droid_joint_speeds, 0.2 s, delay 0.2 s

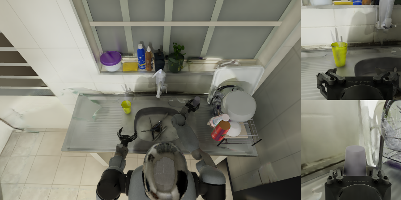R joints -42 80 -2 71 34 -5 65, 688 -312 59, 74 -62 -26, -64 -77 0, 57. L joints 110 -74 -34 -130 -15 15 -2, 416 225 106, 95 -12 -28, -12 -99 0, 102. Camera -101 30 1287, 54 3 -84, 3 -100 -2

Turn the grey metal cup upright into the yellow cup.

[-0.13, -0.11, -0.03, 0.68, 0.40, -0.14, 0.11, 0.61, -0.18, -0.04, 0.03, -0.08, -0.78, 0.20, -0.10, 0.09]
